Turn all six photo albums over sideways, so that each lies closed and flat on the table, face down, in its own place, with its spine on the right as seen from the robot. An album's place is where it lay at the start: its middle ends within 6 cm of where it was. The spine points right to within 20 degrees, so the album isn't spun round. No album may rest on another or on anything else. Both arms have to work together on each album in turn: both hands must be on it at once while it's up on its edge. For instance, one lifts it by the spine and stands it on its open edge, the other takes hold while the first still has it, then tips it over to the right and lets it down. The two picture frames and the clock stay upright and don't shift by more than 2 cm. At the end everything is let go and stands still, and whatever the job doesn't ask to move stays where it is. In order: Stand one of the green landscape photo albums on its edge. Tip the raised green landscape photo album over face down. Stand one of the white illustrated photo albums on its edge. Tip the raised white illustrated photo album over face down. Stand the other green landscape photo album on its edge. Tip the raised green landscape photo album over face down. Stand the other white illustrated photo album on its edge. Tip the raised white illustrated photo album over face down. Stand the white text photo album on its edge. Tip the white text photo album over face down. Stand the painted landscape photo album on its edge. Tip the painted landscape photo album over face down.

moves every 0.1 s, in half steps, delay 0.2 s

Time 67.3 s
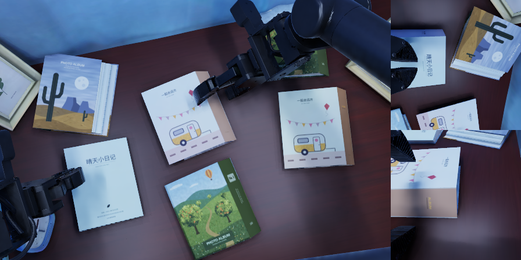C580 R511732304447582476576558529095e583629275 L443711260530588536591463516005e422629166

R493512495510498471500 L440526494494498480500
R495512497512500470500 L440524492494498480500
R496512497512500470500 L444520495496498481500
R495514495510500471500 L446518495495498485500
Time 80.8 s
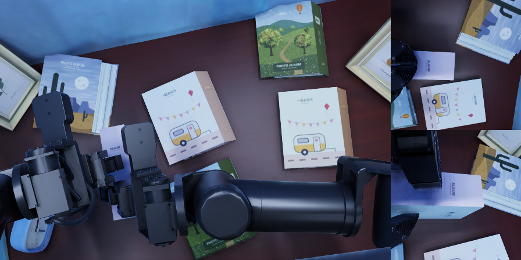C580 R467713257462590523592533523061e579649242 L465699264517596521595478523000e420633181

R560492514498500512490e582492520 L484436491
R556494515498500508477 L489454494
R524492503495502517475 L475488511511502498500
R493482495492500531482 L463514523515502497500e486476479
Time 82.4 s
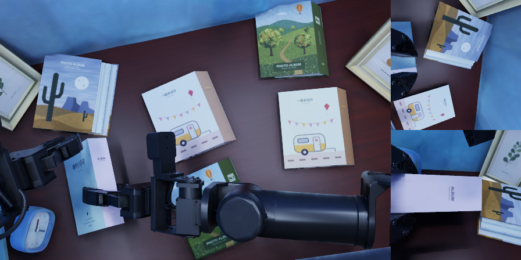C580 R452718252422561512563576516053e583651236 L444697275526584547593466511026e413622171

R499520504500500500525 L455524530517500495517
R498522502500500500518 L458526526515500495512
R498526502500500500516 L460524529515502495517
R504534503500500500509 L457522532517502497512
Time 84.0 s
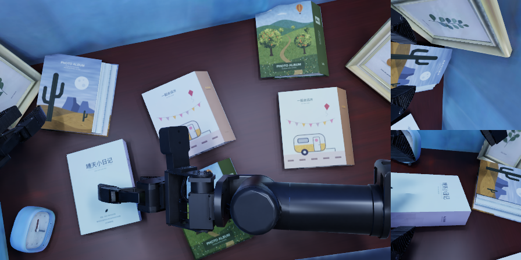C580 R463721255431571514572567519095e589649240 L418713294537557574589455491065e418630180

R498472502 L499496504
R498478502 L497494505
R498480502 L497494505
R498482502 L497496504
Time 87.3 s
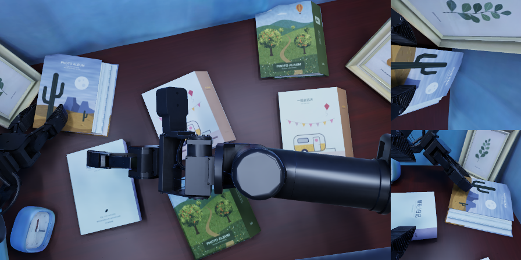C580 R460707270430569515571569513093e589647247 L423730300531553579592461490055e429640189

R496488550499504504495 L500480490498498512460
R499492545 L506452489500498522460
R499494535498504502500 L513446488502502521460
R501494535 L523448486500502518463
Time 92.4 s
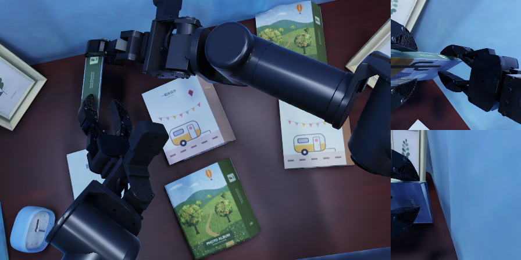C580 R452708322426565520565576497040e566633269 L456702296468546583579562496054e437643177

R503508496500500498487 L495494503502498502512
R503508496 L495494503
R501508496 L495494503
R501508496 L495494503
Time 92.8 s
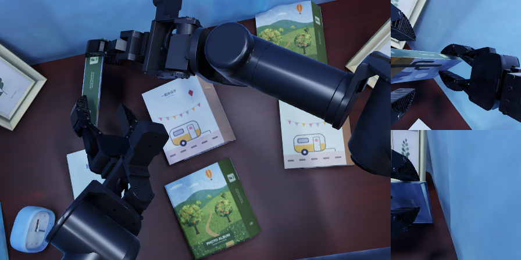C580 R452708322426565520566575497039e566633269 L457702296468546582579561496074e437644178

R503508496 L495494503
R503508496 L498496502
R503508496 L485508515495496497500
R503508496 L476520528487490491500
R503508496e502492511 L470520539485486491505
R503506496e502490511 L474522540484486491505
R504506499 L476524540482486490506
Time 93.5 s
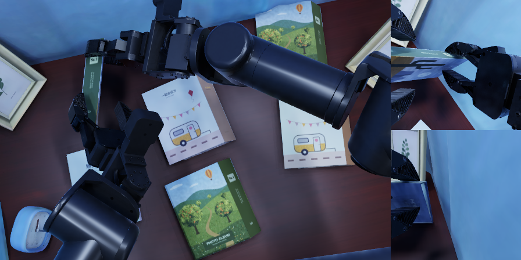C580 R451708322426564520565576496039e566633270 L454706299466555576582557495075e440646182

R504506499 L478524540482486488500
R504506499 L484510527491492494460
R504506499 L489496514500496500460
R504506499 L496498501502498500460
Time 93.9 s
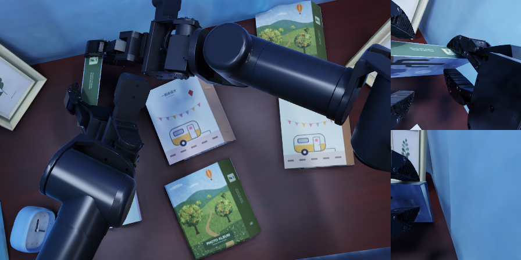C580 R451708322426565520566575497039e566632271 L451711305465566567586551495077e445648191

R504506499 L496498501502498500477
R502506498 L502502498500500500489
R503506496 L504504499498502500492
R505506497 L504504499498500500492
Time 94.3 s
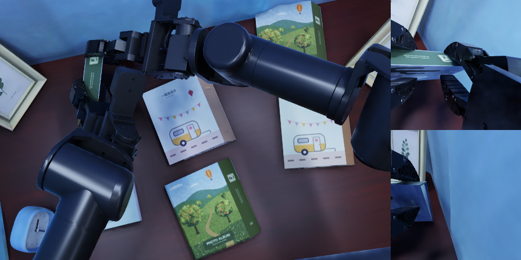C580 R452708322426565520566575497039e566632271 L449711306463565567586552497040e445649192

R503506496 L505504497498500498492
R503506496 L503502496
R503506496 L502502498
R500508498500500512535 L502504498
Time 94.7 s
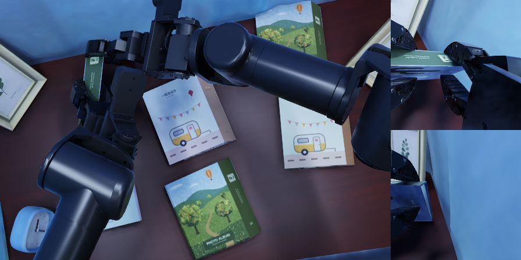C580 R452708322426565520566575497038e566632271 L449711306463565566586551497040e445649193

R498510498499500526535 L502502498
R526494491499500516527 L500502498500500500494
R551472488499500504511 L498502498500500502494
R553450488 L525508497501500506478
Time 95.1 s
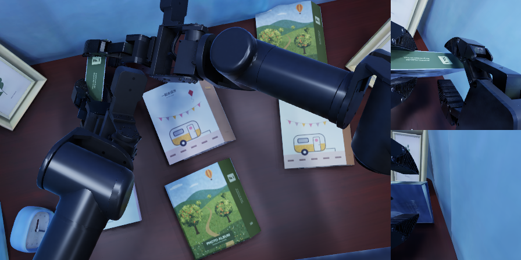C580 R454710321421558519558581497069e571633270 L450711306464566566586551496038e446649193

R553448488 L550512496500500510478
R545440497 L533510496500500510479
R537432507 L494502501501496515482
R534426515 L473498503503494517483
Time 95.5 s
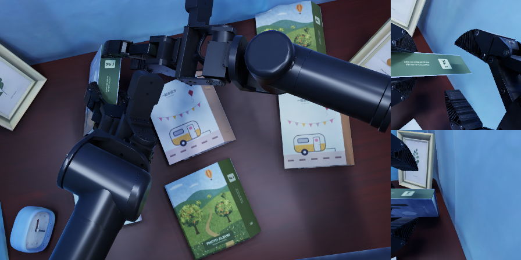C580 R466701319420557519558581497072e586634269 L457713305461564566583555496033e450650194

R518452510 L487498504502496511483
R520454510 L472498507502496509490
R527442507 L452498507502492511490
R538428516 L438498506502490513490
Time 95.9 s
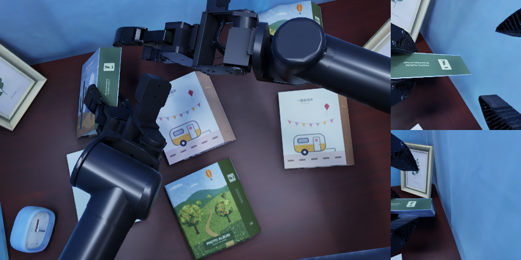C580 R471692320420557519557582497072e595632269 L453714304454561565579561498033e452651195

R520452510 L460496506502494509490
R518450510 L468502508504496511490
R529440510 L462510509503494515490e495498517
R537426518 L456518506501494516490e495498524
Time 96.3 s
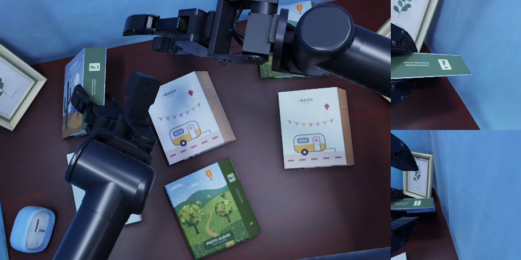C580 R477682321420557519558582497072e603629270 L444716305447557563574567502033e451650196

R522450514 L473510505500496510490
R518450510 L487504502499498504518
R529440510e527488495 L499498504500500500518
R537426518e531484496 L497498505502500502515
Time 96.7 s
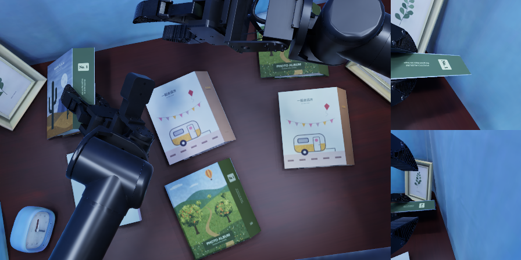C580 R483673323420557519557582497072e609626270 L439718305441553561569572504035e451650199

R522452513 L497496505502500502506
R505480505 L502502509502500500520
R496492497 L508508510502500500519
R496492499 L510516512502500500532
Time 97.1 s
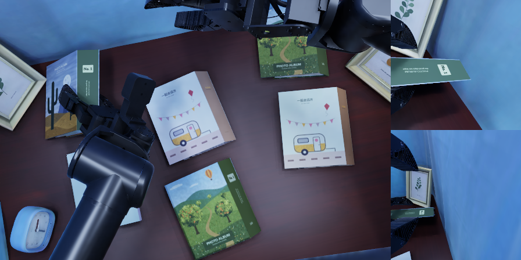C580 R488665326420557520557582497072e612624270 L439719306441553561569573504054e451650200

R496492499 L506518513502500500523e500498522
R498492500 L508526512502500502522e503498525
R498492500 L512532513502500502513
R498492500 L527522507500500498507
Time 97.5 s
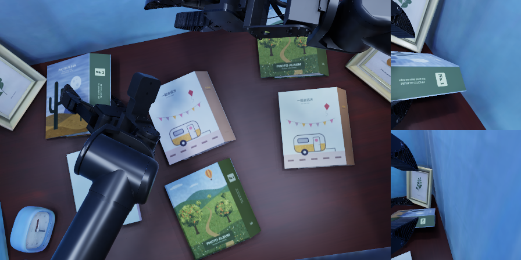C580 R488665325420557520557582497072e613624270 L441724307441553561569573504087e453650203

R498492502 L536504505
R498492502 L541496508502500492500
R498494502 L542500506502500488500
R498494502 L520504504503498476500
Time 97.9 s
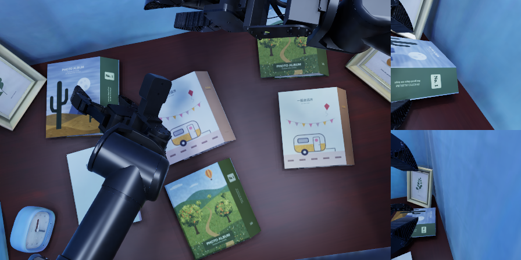C580 R488664325420556519557582497072e613624270 L449728308443555561571570503094e456651205

R498494502 L506510501503498466500e456494485
R500496502 L487508502505498466500e446490483
L489508506505500466500
L495510503505500466500
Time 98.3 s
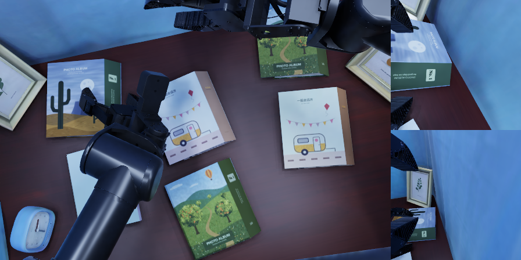C580 R488664325420556520557582497072e613624270 L452730308456565562584553504094e452650202

L494512501505498466500
L494510499502498470500
L492506500501498474500
L493502503504500482500
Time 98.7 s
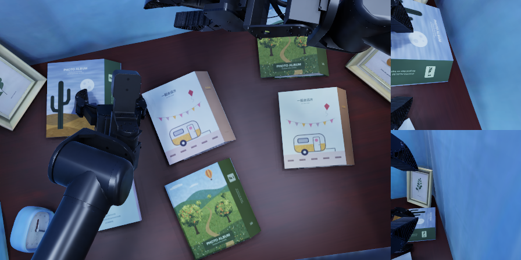C580 R488664325420556520557582497072e613624270 L453733309471572563594533505094e446649199

L494500501502500488500
L500472498
L502442500
L501424504
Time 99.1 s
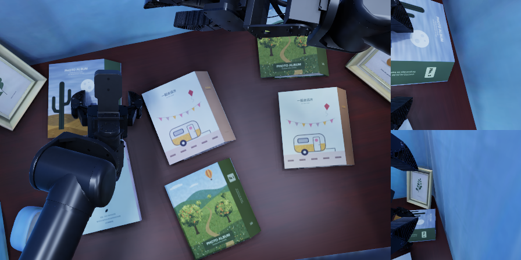C580 R488664325420556520557582497072e613624270 L452732308481575563598520505095e442648197

L497422504
L495432503
L468452498
L441470488
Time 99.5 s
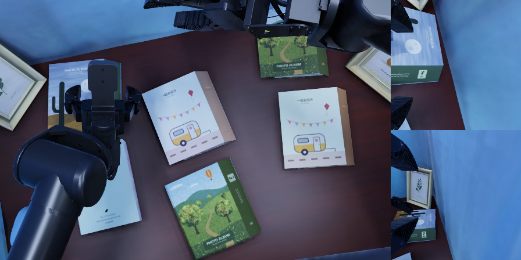C580 R488664325420556520557582497072e613624270 L453718309481575563598520505095e439646194

L443482487
L447482488
L447482488
L443482489e480486480
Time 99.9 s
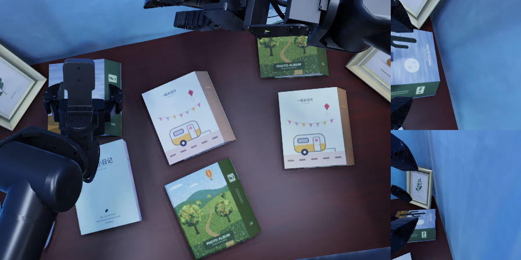C580 R488664325420556520557582497072e613624270 L444714306482575563598519505095e433643191

L471488494e493496486
L475492493
L473490493
L471488494
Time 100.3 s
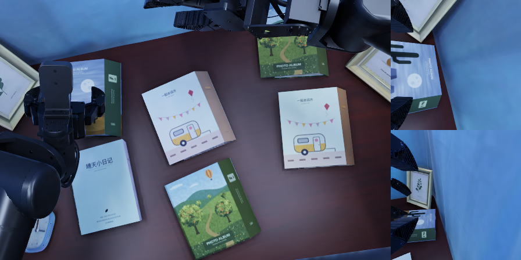C580 R488664325420556520557582497072e613624270 L436712304482575563598520505095e430641189

L478490498
L482492498
L482492498
L484492499
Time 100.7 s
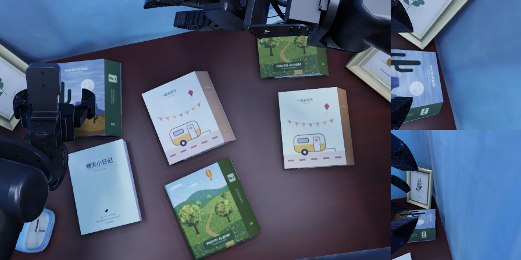C580 R488664325420556520557582497072e613624270 L432710303481575563598520505095e427640187

L484492499
L486492497
L490494498
L496496501
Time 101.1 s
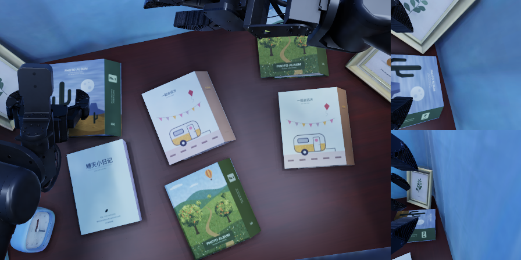C580 R488664325420556520557582497072e613624270 L429709303481575563598520505095e426639186

L498496502
L498496502
L498496502
L498496502
L498496502
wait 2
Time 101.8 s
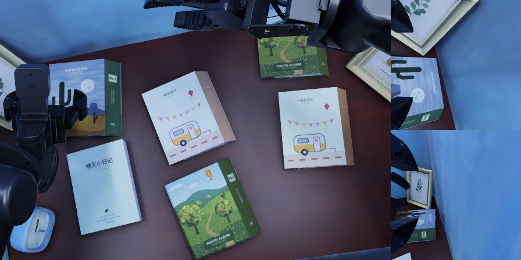C580 R488664325420556520557582497072e613624270 L429709303481575563598520505095e426638186

hold
hold
hold
hold
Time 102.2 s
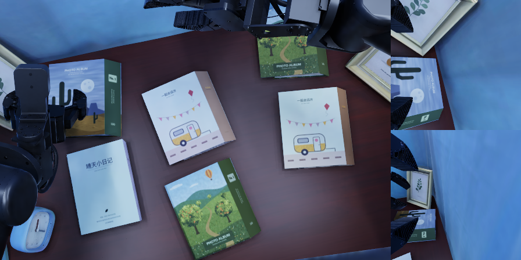C580 R488664325420556520557582497072e613624270 L428709303481575564598520505095e426638186

hold
hold
hold
hold
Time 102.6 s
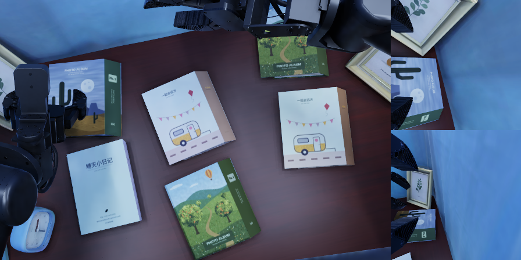C580 R488664325420556520557582497072e613624270 L428709303481575564598520505095e426638186

hold
hold
hold
hold
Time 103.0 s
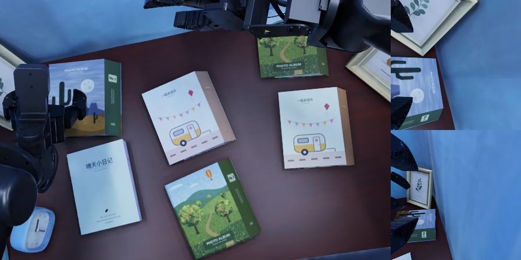C580 R488664325420556520557582497072e613624270 L428709303481575564598520505095e426638186

done
